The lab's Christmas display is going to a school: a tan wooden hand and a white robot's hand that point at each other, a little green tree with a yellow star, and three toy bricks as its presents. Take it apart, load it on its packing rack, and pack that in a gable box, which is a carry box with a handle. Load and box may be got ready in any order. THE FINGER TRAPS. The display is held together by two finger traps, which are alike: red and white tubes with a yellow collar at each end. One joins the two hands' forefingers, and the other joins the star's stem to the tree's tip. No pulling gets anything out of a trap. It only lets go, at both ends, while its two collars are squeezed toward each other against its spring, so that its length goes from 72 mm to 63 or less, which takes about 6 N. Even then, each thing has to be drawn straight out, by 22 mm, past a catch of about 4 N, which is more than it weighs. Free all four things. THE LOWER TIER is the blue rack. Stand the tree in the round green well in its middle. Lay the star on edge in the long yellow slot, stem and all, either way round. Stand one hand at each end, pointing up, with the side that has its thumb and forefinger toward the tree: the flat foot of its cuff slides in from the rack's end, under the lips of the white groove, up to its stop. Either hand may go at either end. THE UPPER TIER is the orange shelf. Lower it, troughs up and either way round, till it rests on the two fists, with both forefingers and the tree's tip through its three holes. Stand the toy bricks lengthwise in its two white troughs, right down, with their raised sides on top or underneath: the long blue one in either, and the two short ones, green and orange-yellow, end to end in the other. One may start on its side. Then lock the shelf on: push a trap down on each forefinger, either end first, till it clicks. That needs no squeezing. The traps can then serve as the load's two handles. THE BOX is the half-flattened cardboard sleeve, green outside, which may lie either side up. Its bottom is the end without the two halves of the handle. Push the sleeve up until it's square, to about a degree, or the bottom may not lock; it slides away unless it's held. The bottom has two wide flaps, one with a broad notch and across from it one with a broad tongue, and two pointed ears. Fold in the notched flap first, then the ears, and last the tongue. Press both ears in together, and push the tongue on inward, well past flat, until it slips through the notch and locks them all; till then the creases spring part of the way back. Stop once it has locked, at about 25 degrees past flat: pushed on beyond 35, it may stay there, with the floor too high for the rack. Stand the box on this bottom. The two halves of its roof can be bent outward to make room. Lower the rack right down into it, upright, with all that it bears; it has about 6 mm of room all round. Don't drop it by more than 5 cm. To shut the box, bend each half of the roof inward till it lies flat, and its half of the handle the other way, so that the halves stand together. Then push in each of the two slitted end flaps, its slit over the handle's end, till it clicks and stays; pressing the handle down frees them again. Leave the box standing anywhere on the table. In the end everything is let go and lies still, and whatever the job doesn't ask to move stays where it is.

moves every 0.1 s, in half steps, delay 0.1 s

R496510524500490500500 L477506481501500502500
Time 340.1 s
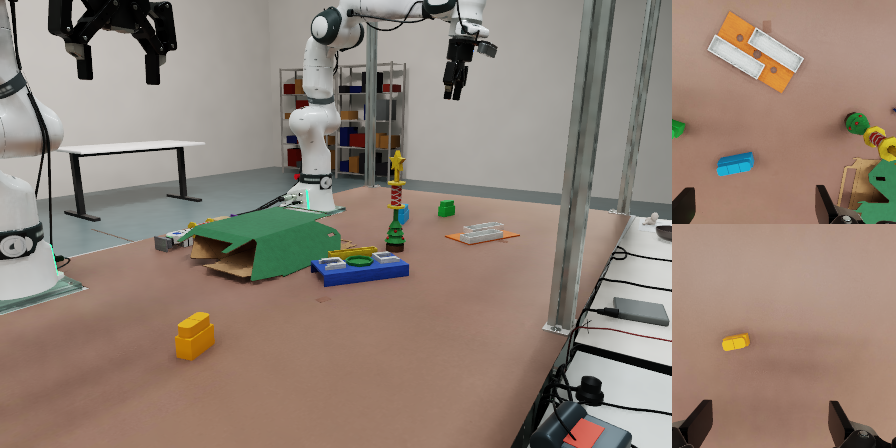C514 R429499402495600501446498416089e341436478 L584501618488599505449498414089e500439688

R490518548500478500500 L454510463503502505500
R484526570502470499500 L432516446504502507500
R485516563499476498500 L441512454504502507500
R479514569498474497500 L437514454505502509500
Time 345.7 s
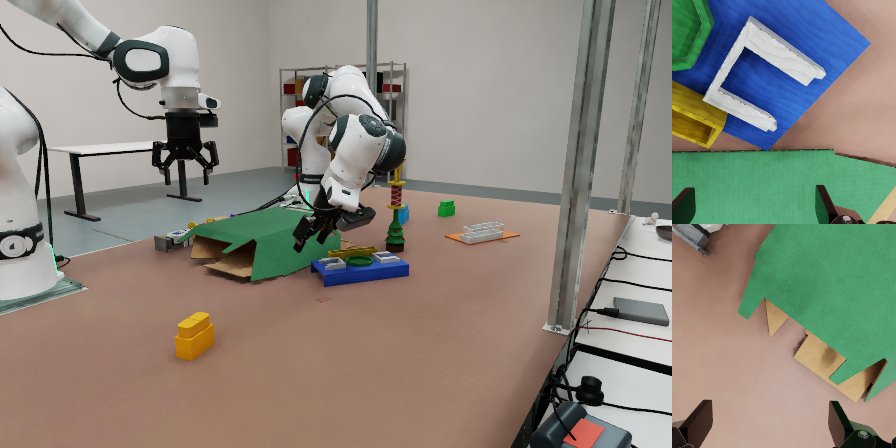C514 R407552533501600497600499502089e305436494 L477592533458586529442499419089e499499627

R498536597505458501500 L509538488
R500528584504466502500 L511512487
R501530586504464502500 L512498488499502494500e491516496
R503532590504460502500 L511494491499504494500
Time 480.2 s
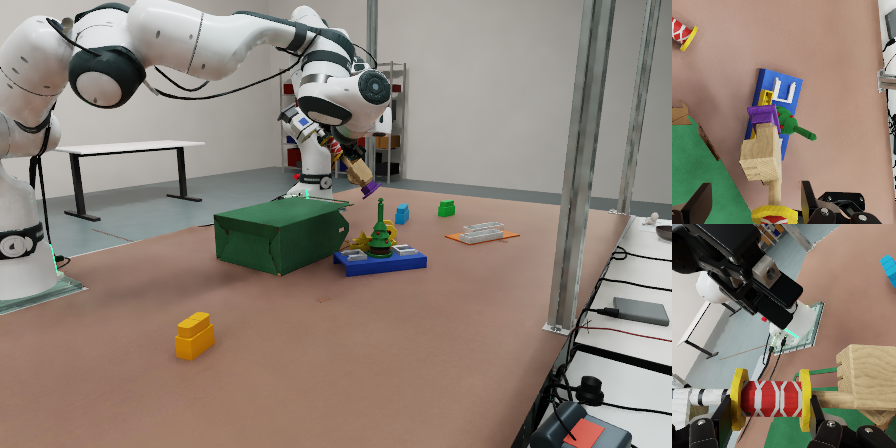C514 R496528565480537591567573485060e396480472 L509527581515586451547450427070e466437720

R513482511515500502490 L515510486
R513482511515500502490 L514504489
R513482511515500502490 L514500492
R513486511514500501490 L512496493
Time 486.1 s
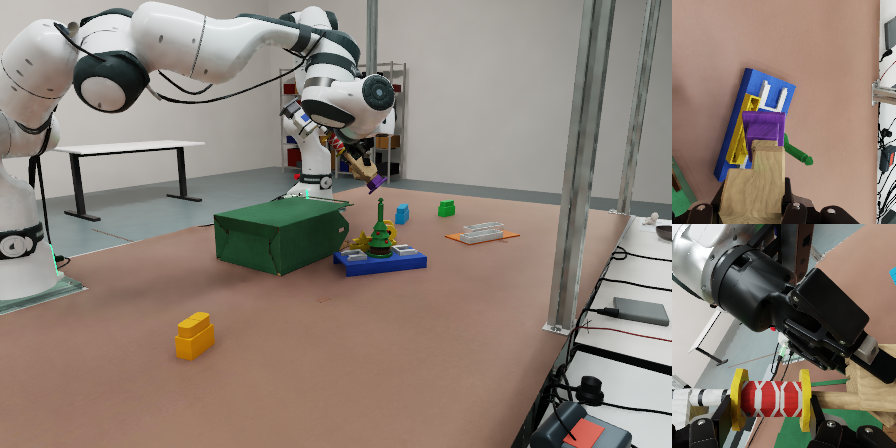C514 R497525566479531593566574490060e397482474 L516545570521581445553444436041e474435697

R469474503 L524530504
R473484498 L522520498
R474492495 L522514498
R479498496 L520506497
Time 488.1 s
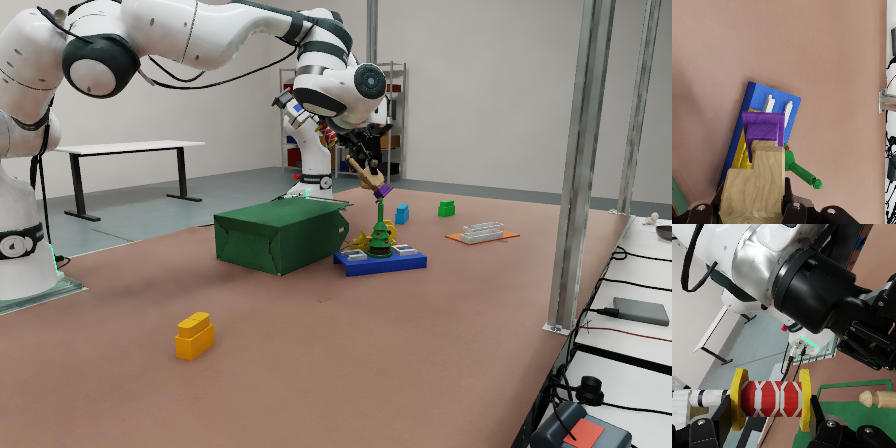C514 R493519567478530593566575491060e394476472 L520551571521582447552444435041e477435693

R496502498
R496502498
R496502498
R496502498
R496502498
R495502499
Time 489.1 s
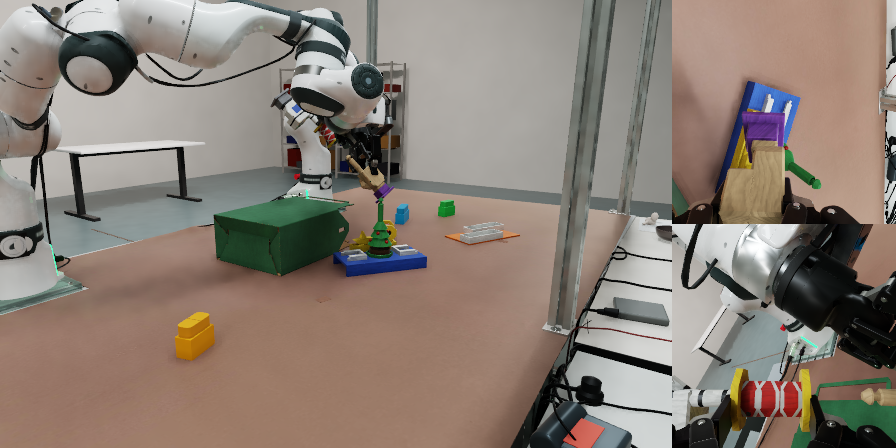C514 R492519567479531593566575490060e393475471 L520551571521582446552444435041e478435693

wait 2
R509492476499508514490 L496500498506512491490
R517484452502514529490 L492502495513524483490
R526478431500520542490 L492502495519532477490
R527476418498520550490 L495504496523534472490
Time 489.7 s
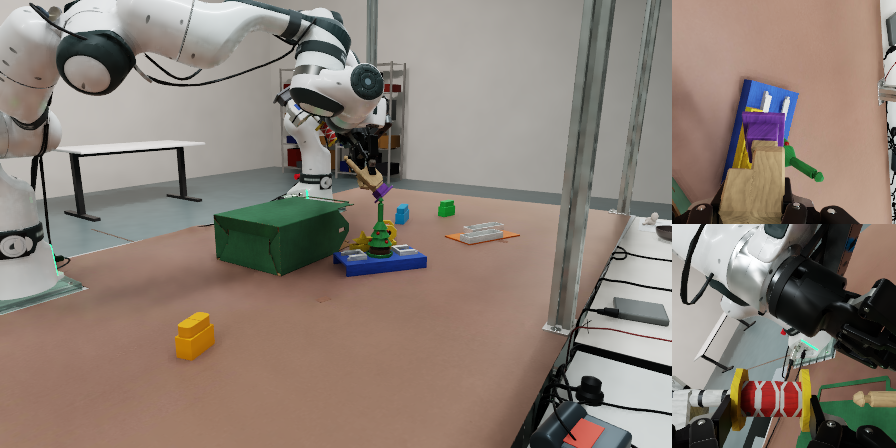C514 R494518564481529594561579488060e393475470 L519551570521582447544444430041e478435692

R525474414497518553490 L497504495524536471490
R524472417497518553490 L500504496526536470490
R525470422497518553490 L500504496526536470490
R526470423499518552490 L500504496526538470490
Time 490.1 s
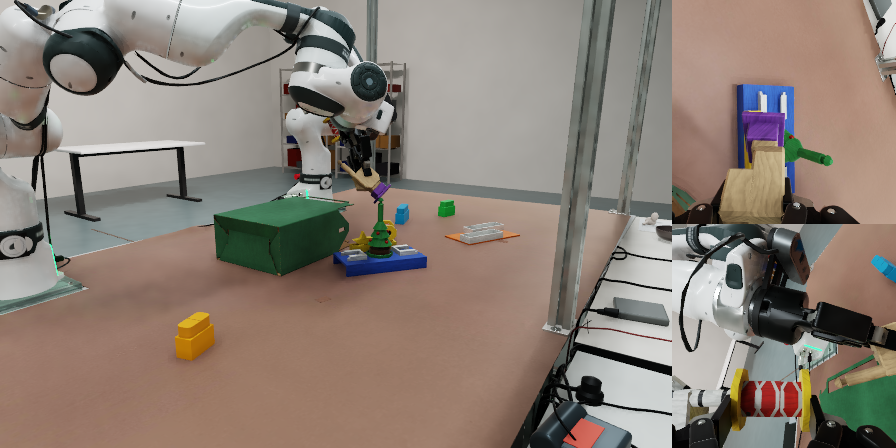C514 R498515551487524596538591482060e391476466 L517551569523584451522447418041e477435692

R523472427499518552490 L499504494526540470490
R523474427499516552490 L499506494527542472490
R519476432500516554490 L499506494528542473490
R520476436500514554490 L499506494530542472490
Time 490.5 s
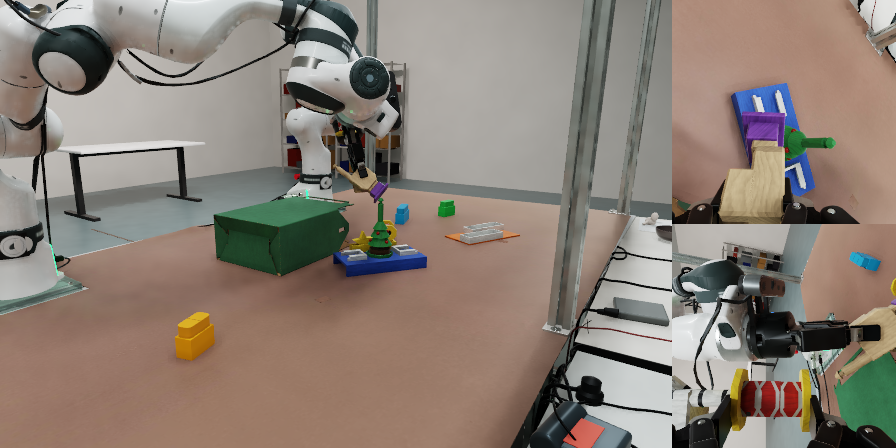C514 R502511540492521597512597480060e390476463 L515552568527586456498455411041e477435691

R517478443500514554490 L496506493531544474490
R514480447503514555490 L493506493529544475490
R513482452503512555490 L490504492530544477490
R511484456505512553490 L488506491530544477490
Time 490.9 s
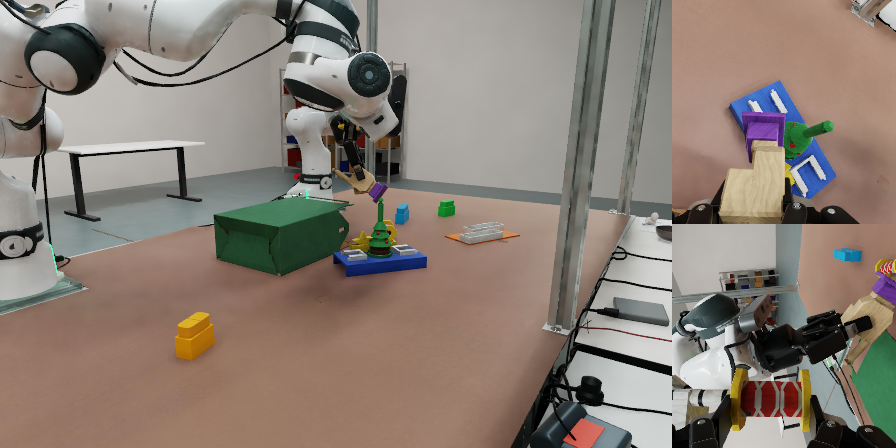C514 R505507531497518598485597482060e390476461 L515552567529588462473469409041e478436689

R509484457505512553490 L488504491530544477490
R508484460506512555490 L488504491530544477490
R506486459506510555490 L488504491530544477490
R506486459507508554490 L488504491531544478490
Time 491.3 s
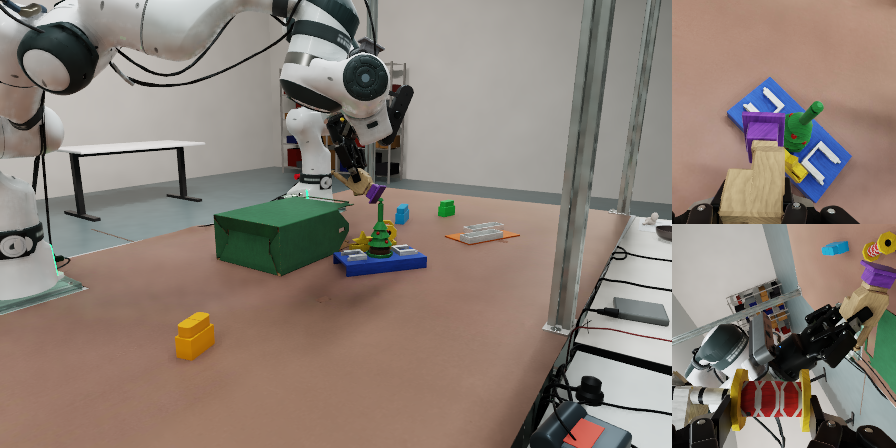C514 R508505525502514599459590488060e389476459 L513553566532589467451485414041e479436687

R506486459507508554490 L486504492532544480490
R507484461509508553490 L486504492532546480490
R507484461510506555490 L486504492533546482490
R507484461510506555490 L486504492533546482490
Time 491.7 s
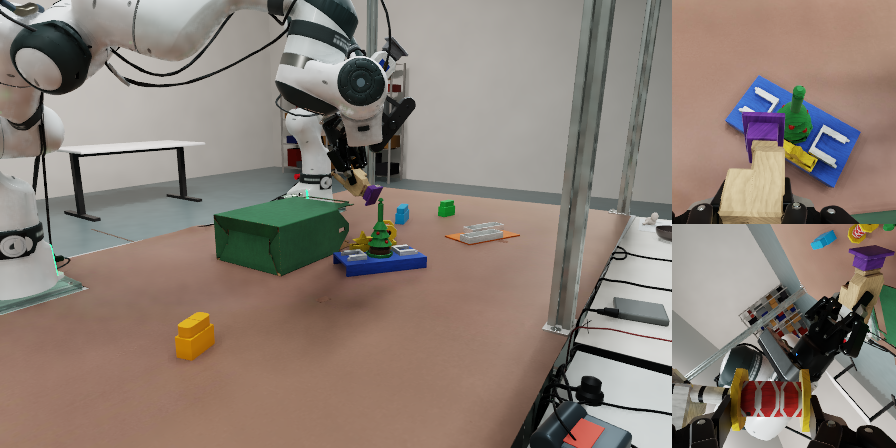C514 R509503519506510599436577496060e388477457 L512553564534590472433502426041e481437685

R507484461510506555490 L486504492533544482490
R507484461512506554490 L485504491533544482490
R507486461512504554490 L485504491533546482490
R505486462513502553490 L485504491536546483490
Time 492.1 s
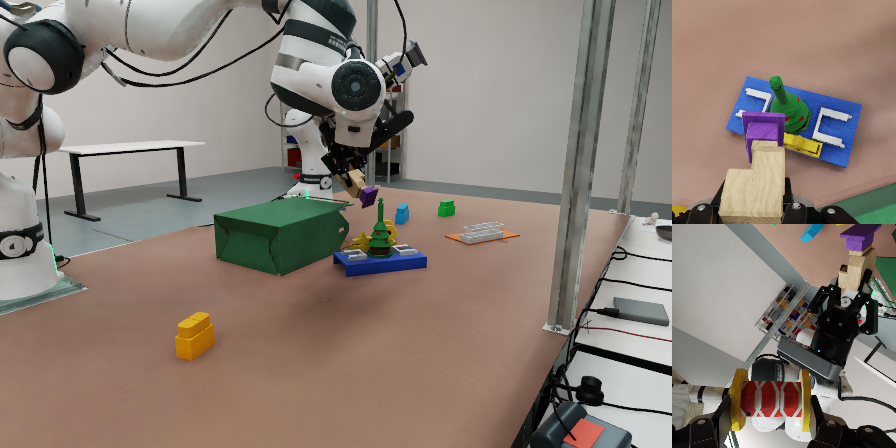C514 R511501513510505599418557505060e387477456 L510554563537590477420519444041e483438682

R507486461513500553490 L486502492536546485490
R508486463515500552490 L483502492537544487490
R509486462516500553490 L483502492537546487490
R511488460518500552490 L483502492538546489490
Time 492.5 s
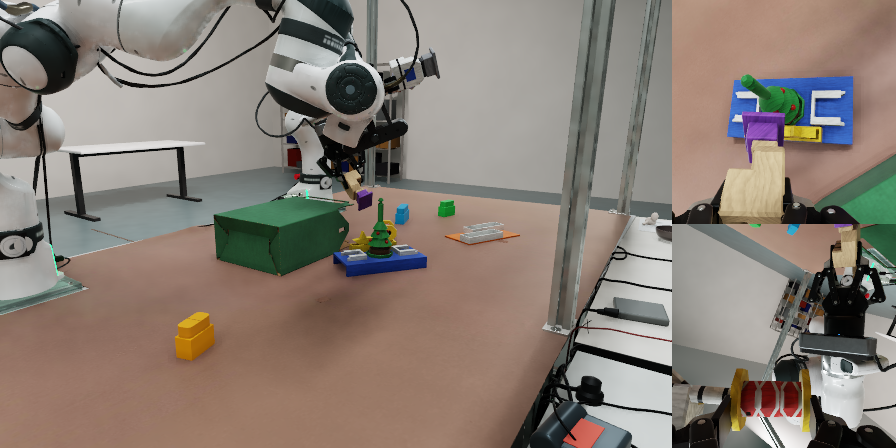C514 R512498507513501599406533512060e387477454 L509555562540590483412533466041e485439678

R511488460518498552490 L483502492538546489490
R511490460518498552490 L483502492536546490490
R509494473514496538490 L481504488537546491490
R505498485509496523490 L480504486537544491490
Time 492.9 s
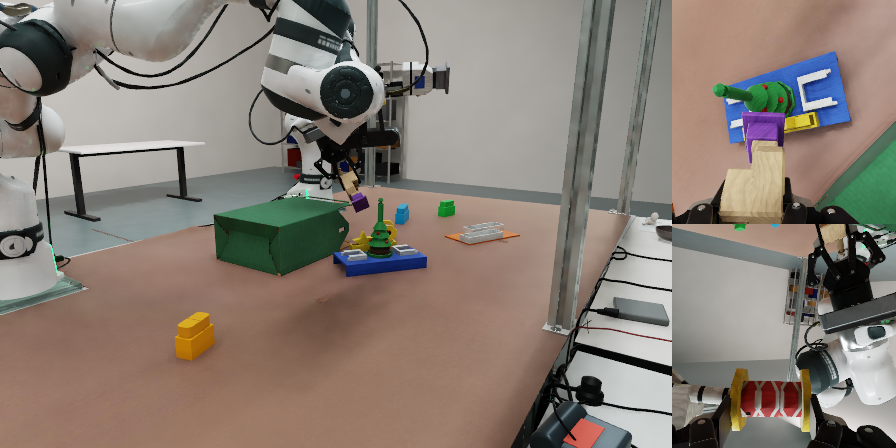C514 R514496501517497599402507517060e386478453 L508555561542590488409542493041e487441674

R502502496506494510490 L478506483540544492490
R501502502504494507490 L476508477540546492490
R499502503503494505490 L474510469539546495490
R499504503502494503490 L472512466540546497490
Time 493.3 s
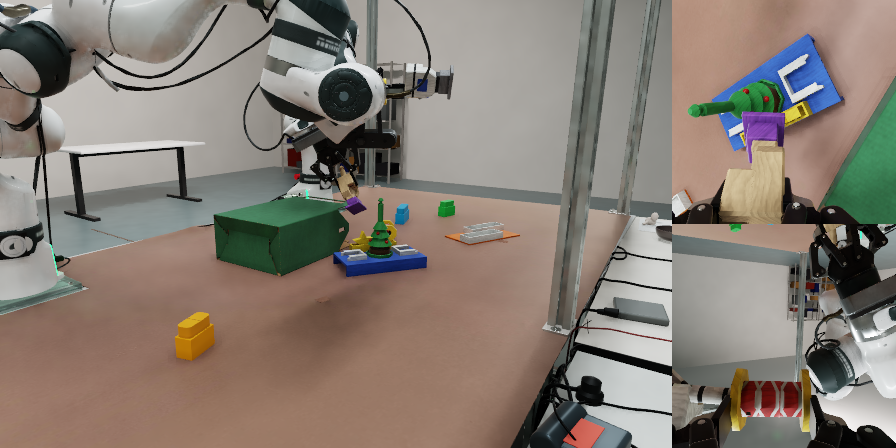C514 R515495500517496598402501518060e386479452 L506556558545589494413545519041e490444668

R499504503502494503490 L472512461541544498490
R499504503502494503490 L470514455541544498490
R499504503502494503490 L469514449539544499490
R499504503502494503490 L467516445540544501490
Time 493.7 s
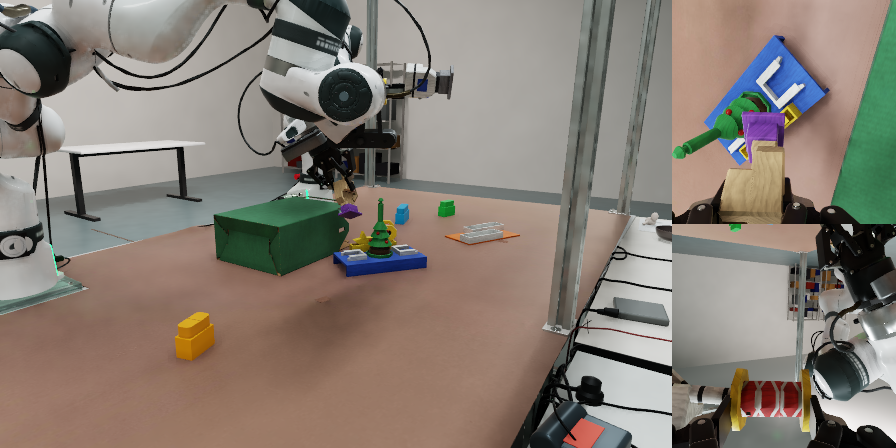C514 R515495500517496598402501518060e386479452 L503558552547588500421542545041e493449659

R499504503502494503490 L467518445543544502490e517574417
R501504502502494503490 L467518445543544502490
R503504501 L466518444543544502490
R505504501 L464518445542542503490
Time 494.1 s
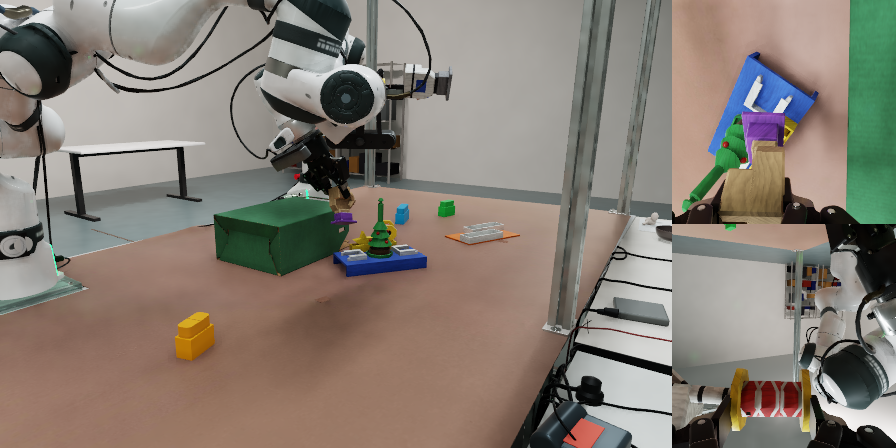C514 R514495500516495599401500516060e387479452 L500561544550587505435533568041e494458649

R504502502 L464516445542542503490
L466514444543542502490
L468516447542542503490
L469518449542540503490
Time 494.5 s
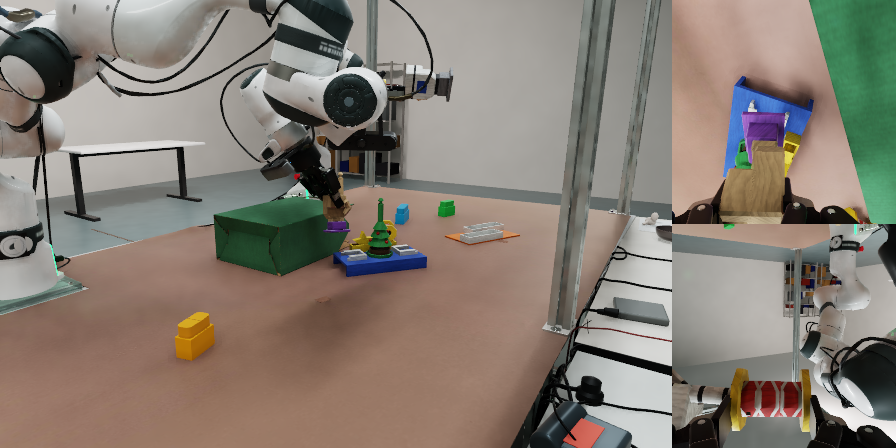C514 R514496500515495599401500515060e387481452 L497564536553584510451521585041e492470638

L475534463535532504490
L481542476529524506490
L487538489522516505490
L494532501516510504490
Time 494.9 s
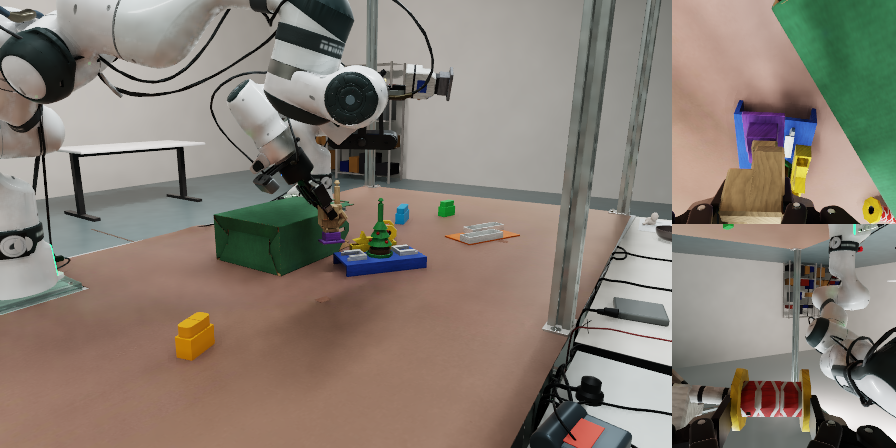C514 R514495500515495599401499515060e388481453 L494570529555582513464509593041e487480631

L497524507512508504490
L497516511510506505490
L495512510509506504490
L494510509508506505490
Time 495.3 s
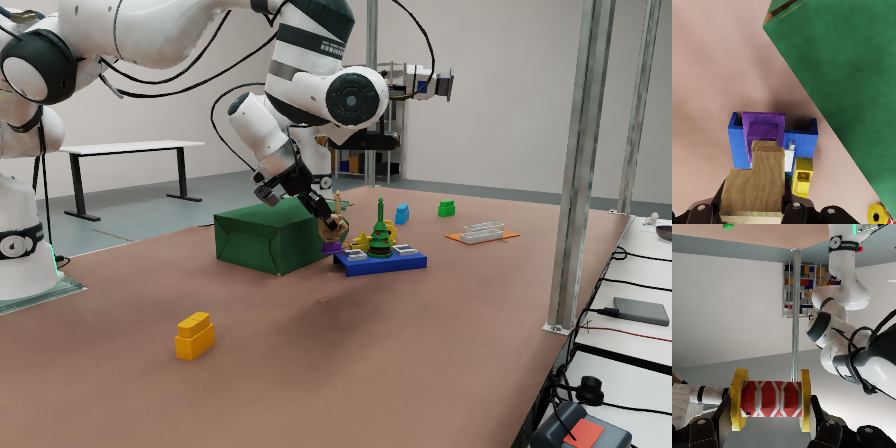C514 R515496500515495599401499515060e388481453 L494575529555582515465506594041e486485629

L494512509508506505490
L493514507508506505490
L493516507506506506490
L491512505506506506490
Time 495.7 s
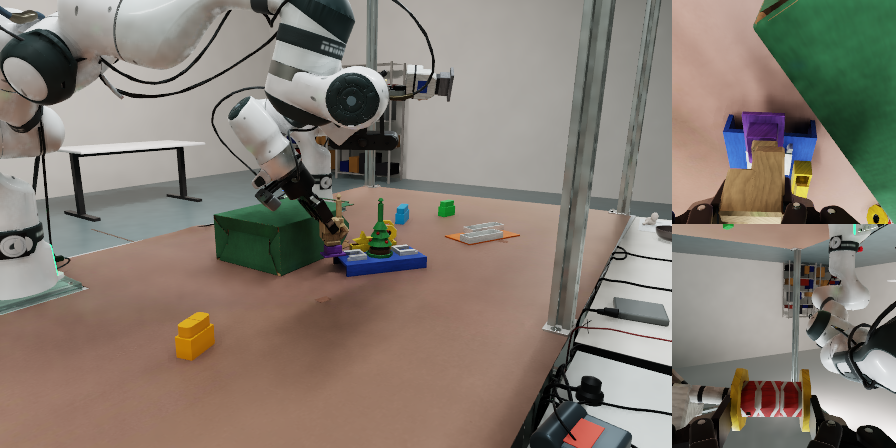C514 R515496500515495599401499515060e388481453 L495577530555582516465505594041e487486629

L491506505506506506490
L490500506505506504490
L490496506505506504490
L490496506505506504490
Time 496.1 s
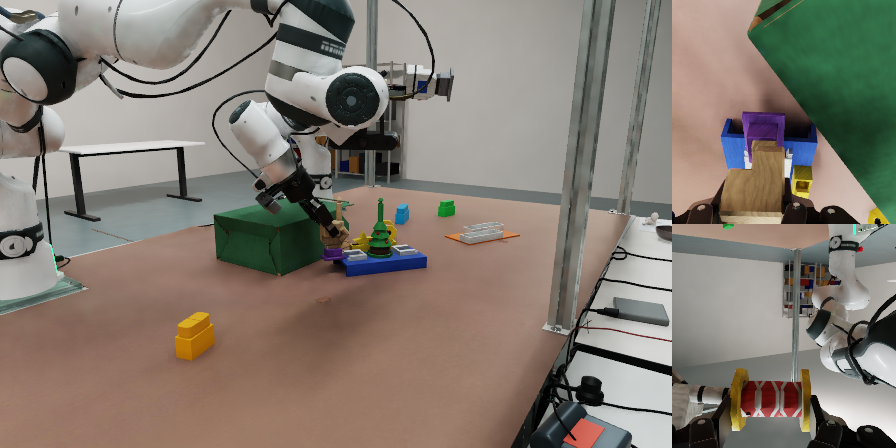C514 R515496500515495599401499515060e388481453 L495579530555582516466505594041e487486629

L490496506505506504490
L490496506505506504490
L490496506506506506490
L490496506506506506490
L490496506503504505490
L490496506503502505490
L493496507
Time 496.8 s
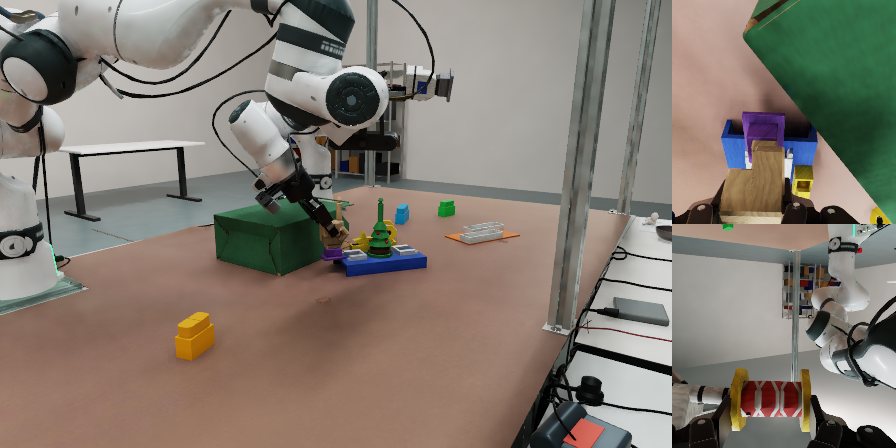C514 R515496500515495599401499515060e388481453 L495579530555582516467504594041e487486629

L493496507
L493496507
L495502508503502505490
L498506508502504508490
L496506509502504508490
L499504510502504508490
L497500511503502505490
L496496512503502505490
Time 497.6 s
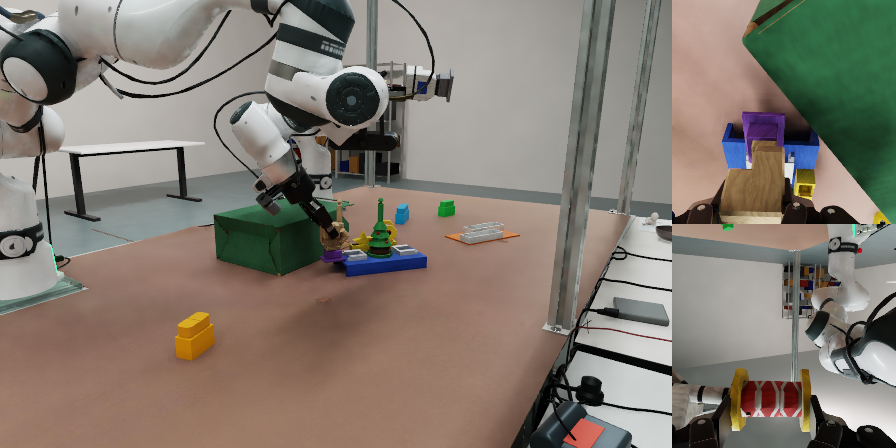C514 R515496500515495599401499515060e388481453 L495580529555582515468504595041e487486629

L495496510503502505490
L495496510503502505490
L495496510503502505490
L495496510503502505490
L495496510503502505490
L495496510
L497496511
L498496508
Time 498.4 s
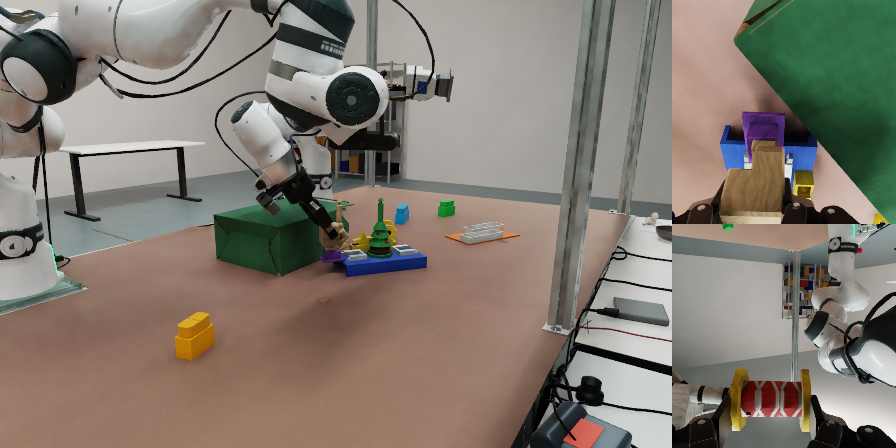C514 R515496500515495599401499515060e388481453 L494580530553583515468503595041e488486629

L500496507
L498496504
L499496503
L499496503
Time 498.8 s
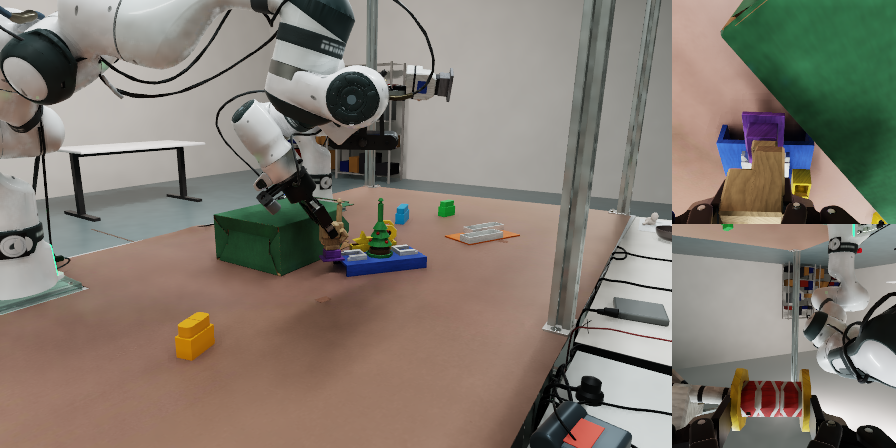C514 R515496500515495599401500515060e388481453 L494580531553583515469503595041e489485629

L499496503
L499502503
L501506502
L501506502
L500506500
L507504503
L513504506
L520504506
L524504509
L527504509
L528504511
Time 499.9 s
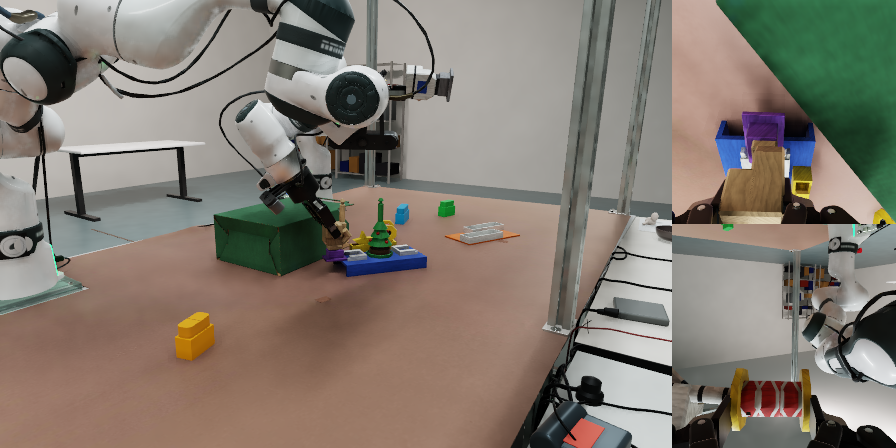C514 R514496500515495599401500515060e388481453 L497580531553583515469503595041e490484630

L529502513
L534502514
L534502514
L532500513
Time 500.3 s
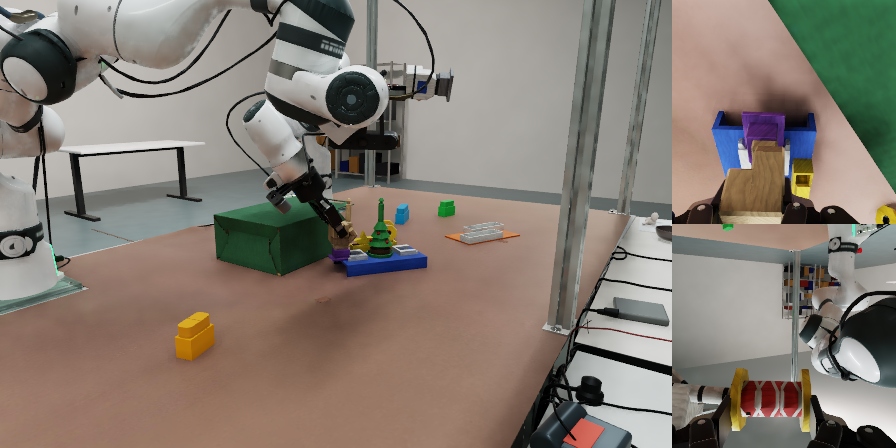C514 R514496500515495599401500515060e388481453 L501580532553584515468502595041e492483631

L526500512
L521500511
L520498509
L520498509
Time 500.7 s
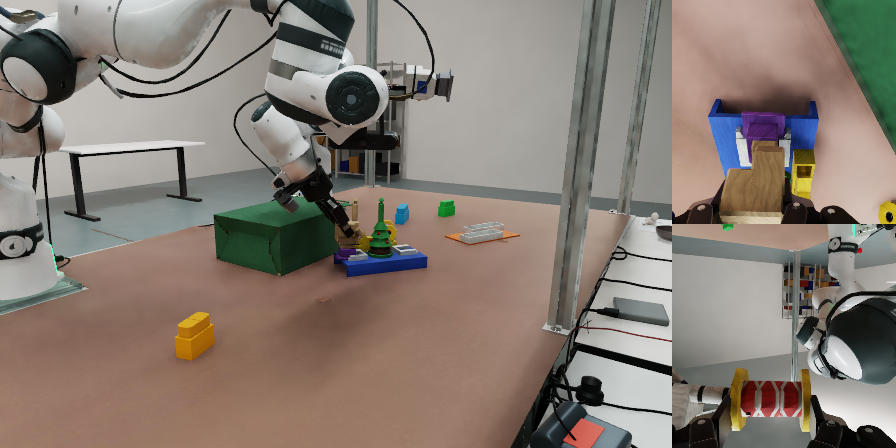C514 R514496500515495599401500515060e388481453 L504580534552584515468502595041e495481632

L521498508
L519498507
L515498505
L509498504
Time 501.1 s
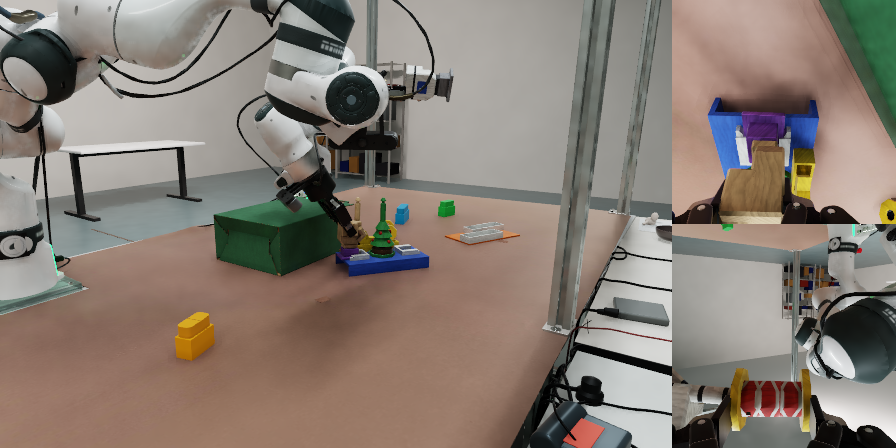C514 R514496500515495599401499515060e388481453 L506580534552584515469502595041e496480633

L508498502
L508498502
L508498502
L508498502
L508498502
L512496504
L519496507
L521496508501502497490
L518496506
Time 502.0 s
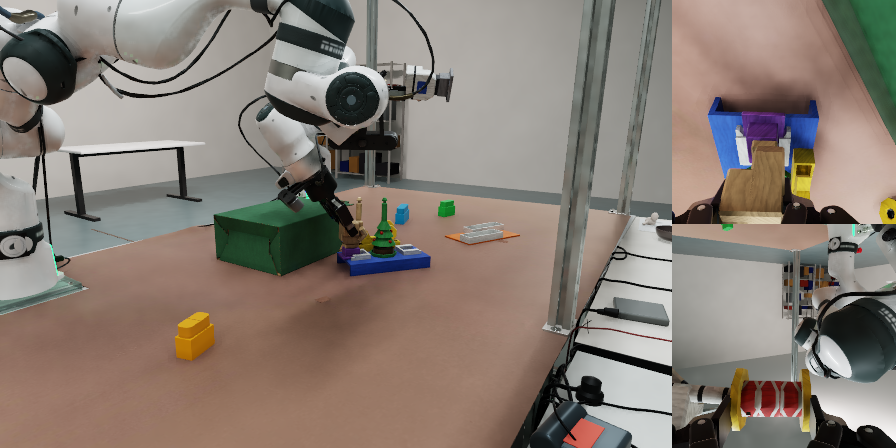C514 R514496500515495599401499515060e388481453 L507580535552584515468502595041e496480633

L512496504
L507496500
L506496499
L506496499
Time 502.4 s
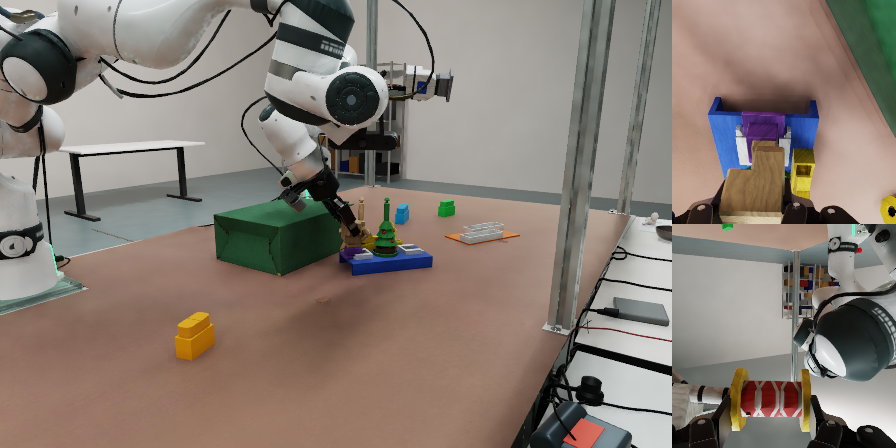C514 R514496500515495599401499515060e388481453 L508580536552584515469502595041e497479634

L506496499
L506496499
L506496499
L509496495
L510496494
L516496495
L518496496
L521496496
L522496498
L518496496
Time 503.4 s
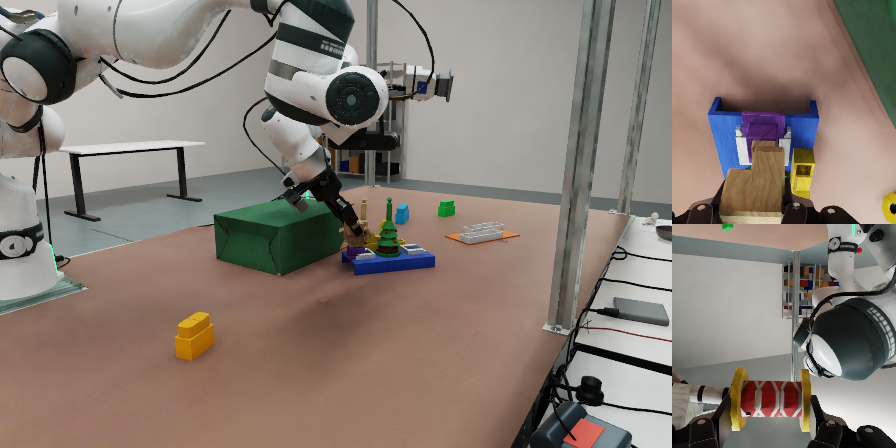C514 R514496500515495599401499515060e388481453 L510580536553584516469502595041e497479634

L512496497
L507496496
L504496495
L504496495
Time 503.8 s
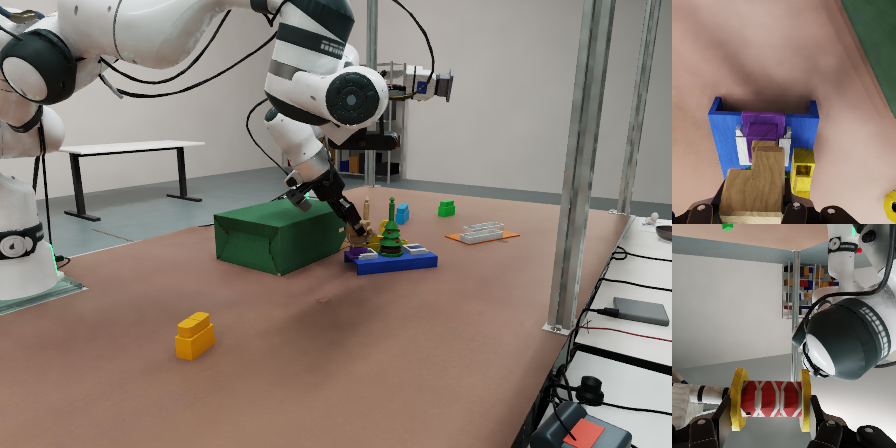C514 R514496500515495599401499515060e388481453 L511580536553584516469502595041e498479634

L504496495
L504496495
L504496495
L504496495
L502496496
L501496497
L499496498
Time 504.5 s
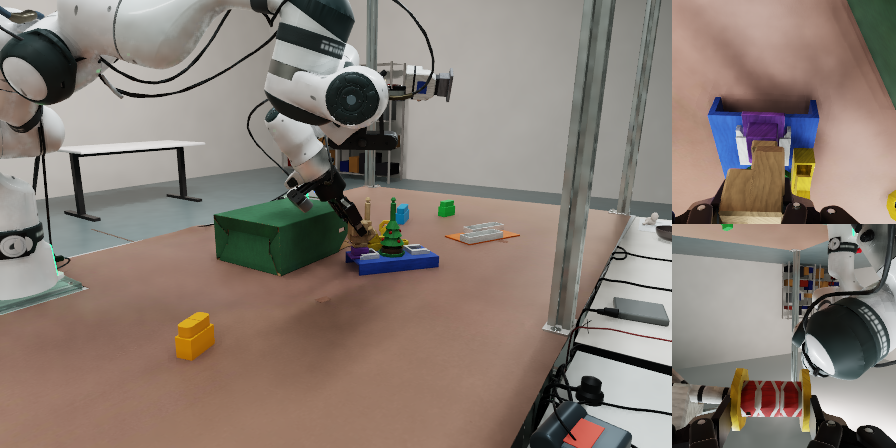C514 R514496500515495599401499515060e388481453 L512580535553583515469502595041e498479634

L497496499
hold
hold
hold
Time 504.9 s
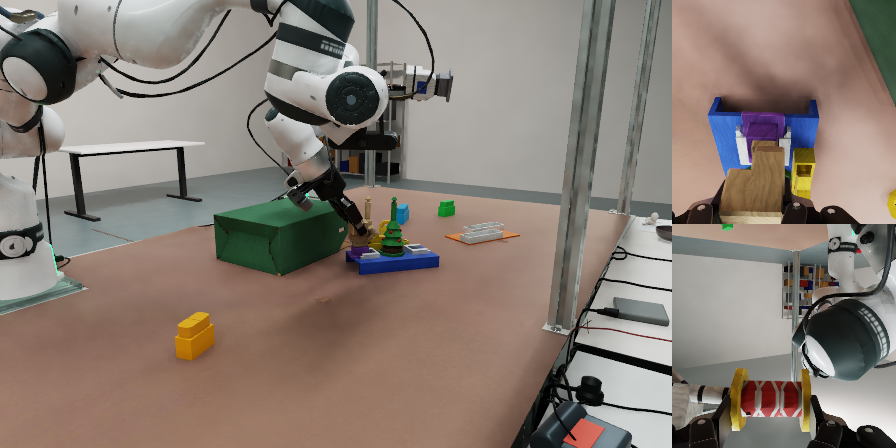C514 R514496500515495599401499515060e388481453 L512579535553583515470503595041e498478634

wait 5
L501504502
L501508502502498499490
L501508502
L501506502
L507506503
L515506505
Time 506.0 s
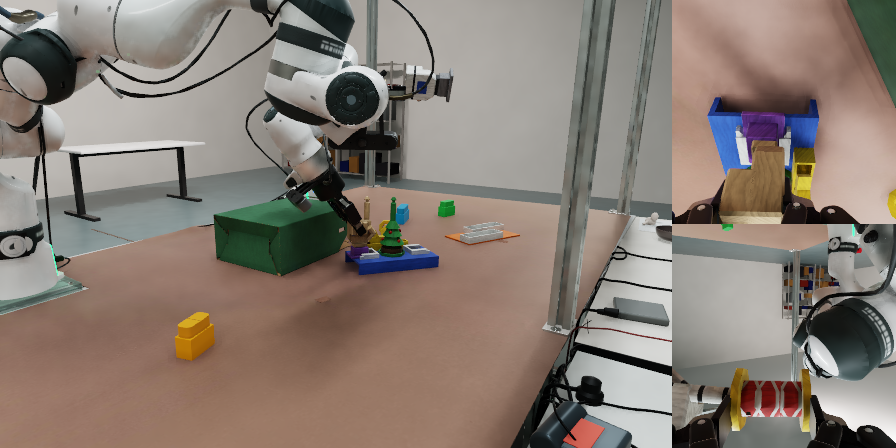C514 R514496500515495599401499515060e388481453 L512580535554583515470503595041e498478634

L520506506
L520504506
L516504507
L512504504
L509504504
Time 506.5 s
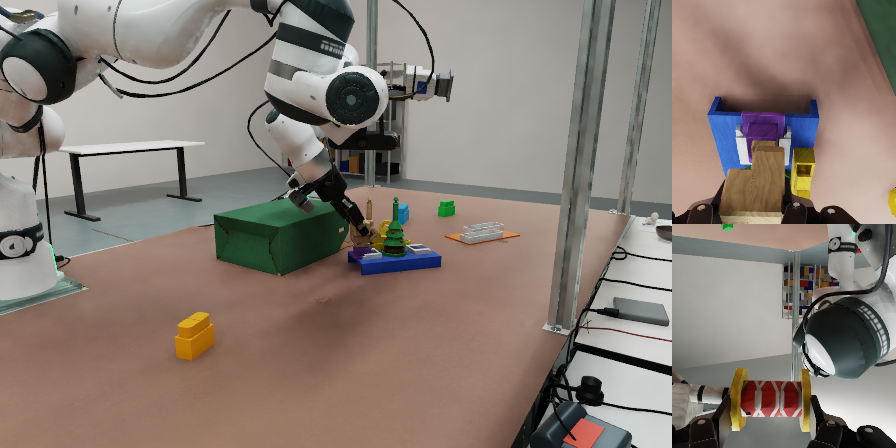C514 R514496500515495599401499515060e388481453 L513580536554582515469502595041e498479634

L507502503
L507502503
L507502503
L507502503
L507502503
L501500502
L496496500
L493496500501500502519
L492496498501500502519
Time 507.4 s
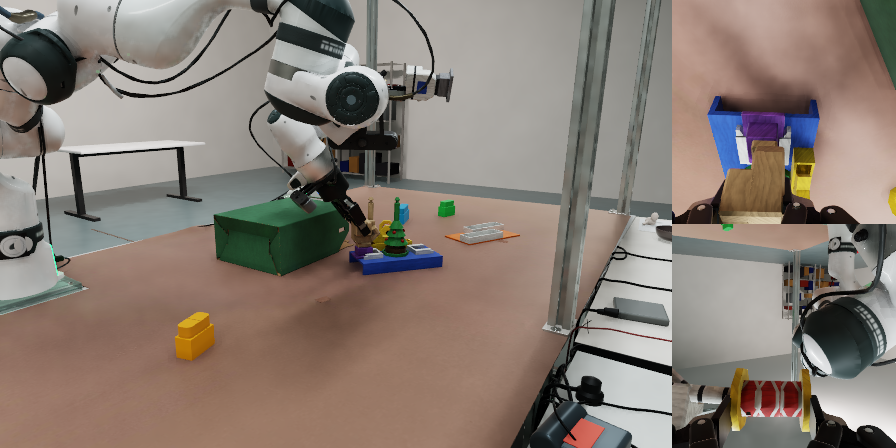C514 R514496500515495599401499515060e388481453 L514580536554582516469502595041e498478634

L492498498501500502519
L491498501501500502514
L491502501
L489506502
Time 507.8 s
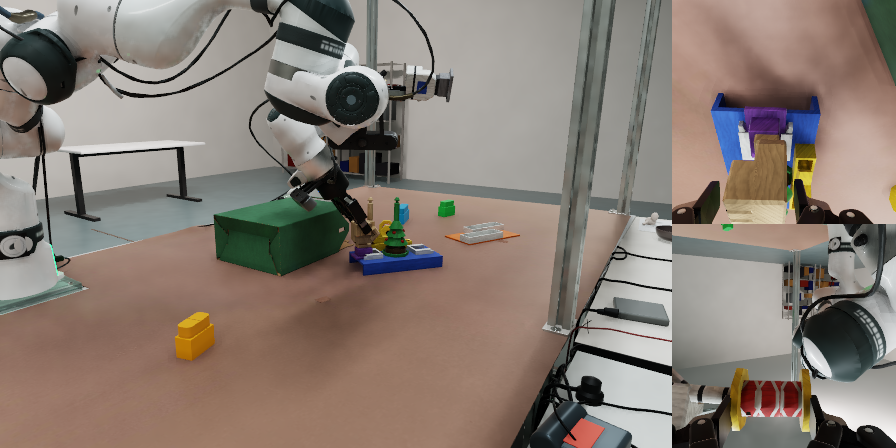C514 R514496500515495599401499515060e388481453 L515579535555582515469503595060e498478634

L490508504
L490510504
L490510504
L490510504
L490510504
L465472496
L442436489
L437400482494502501524
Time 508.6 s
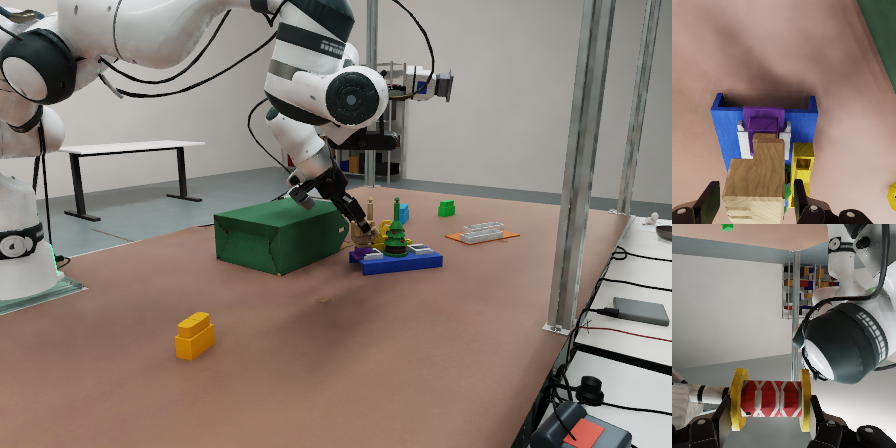C514 R514496500515495599401499515060e388481453 L513577536555582516470502595060e497477635

L442376477487504501524
L468364482475506501524
L492364491465508500509
L510368501459510502500
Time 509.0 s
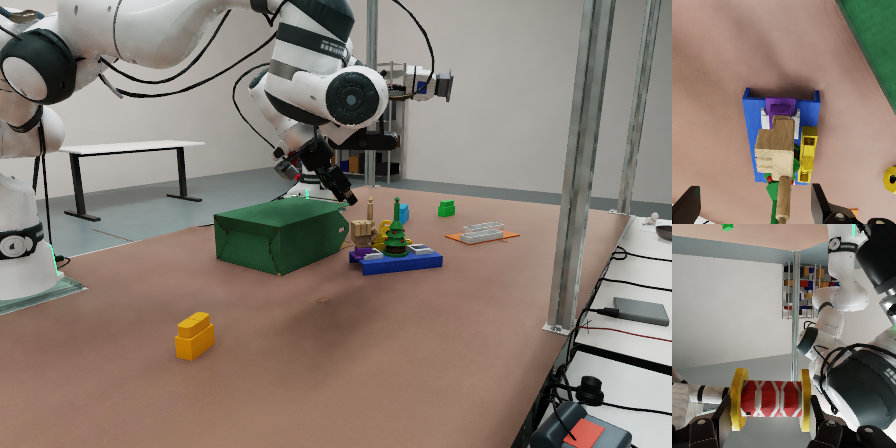C514 R514496500515495599401499515060e388481453 L506558531556582506473511596084e495470639

L521374508453512503500
L524376513452512501500
L524378516451512500500
L522376513450510498500
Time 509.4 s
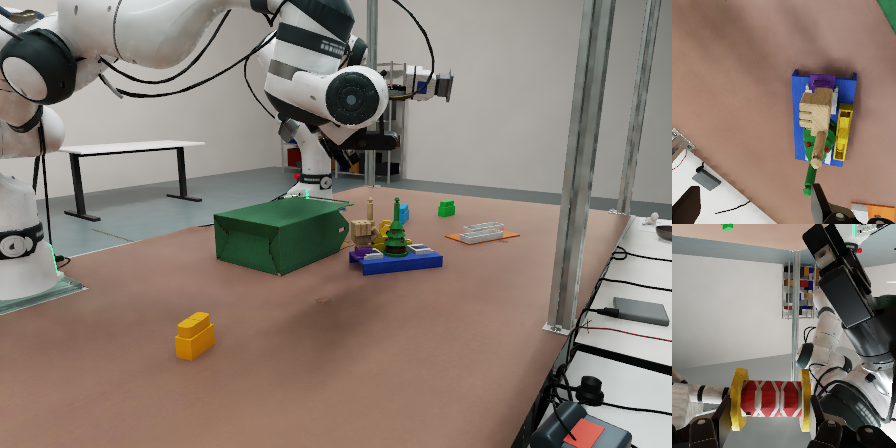C514 R514496500515495599401499515060e388481453 L508537528555581483481532593084e496455653

L520374506450510498500
L522370498448510499500
L525368492448512499500
L528366485448512499500
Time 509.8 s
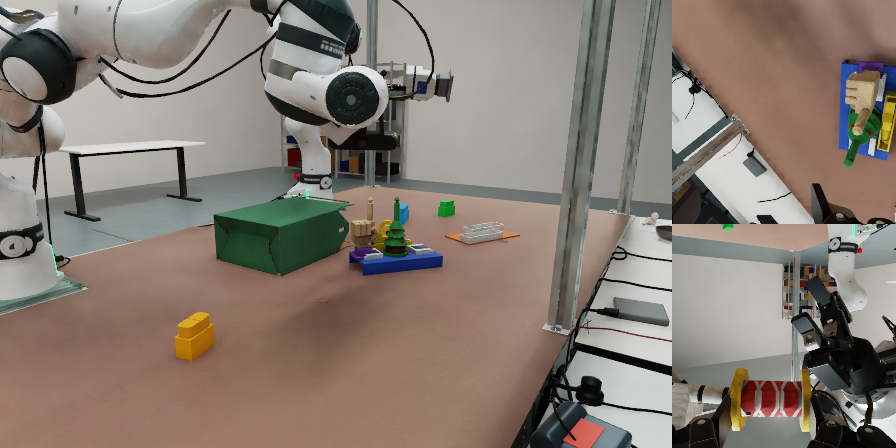C514 R514496500515495599401499515060e388481453 L512518526554573459489555583084e491443669

L531364478448510499500
L533362473446510500500
L534360467447512502500
L538376458450510502500
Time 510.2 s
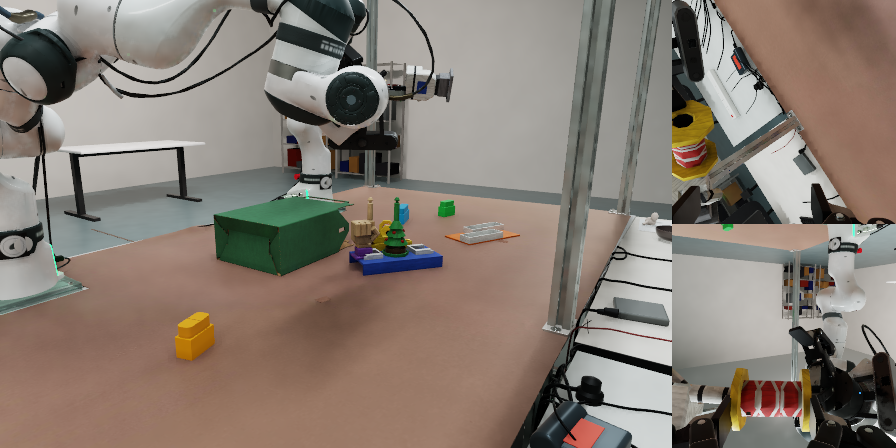C514 R514496500515495599401499515060e388481453 L516498523551559438497573568084e486439678

L542392451454510502500
L538432447468506505500
L531464444479504508500
L524486443485502509500
